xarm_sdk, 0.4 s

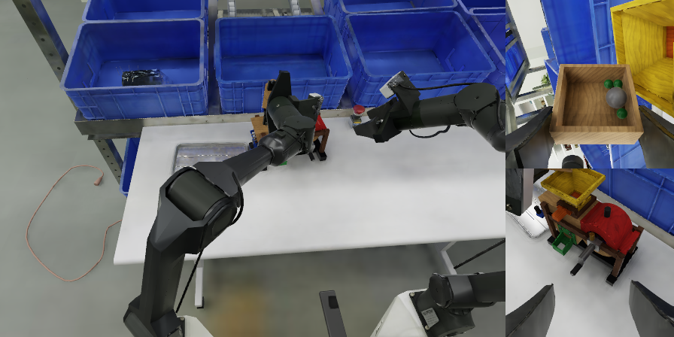R 357 -193 251, 56 53 -64, 68 -73 0, 59. L 477 11 248, 94 9 -32, -33 16 -93, 61. Camera -137 126 733, 62 -7 -78, -11 -99 0
right.set_servo_cartesian([356.8, -193.4, 250.7, -179.7, -50.3, 42.9])
right.set_gripper_position(500)
left.set_servo_cartesian([476.7, 11.3, 248.3, -108.7, 10.5, -87.9])
left.set_gripper_position(522)

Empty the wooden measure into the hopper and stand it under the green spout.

right.set_servo_cartesian([356.7, -193.4, 250.5, -179.6, -50.3, 42.9])
right.set_gripper_position(508)
left.set_servo_cartesian([477.2, -1.9, 252.6, -108.2, 26.8, -92.3])
left.set_gripper_position(429)
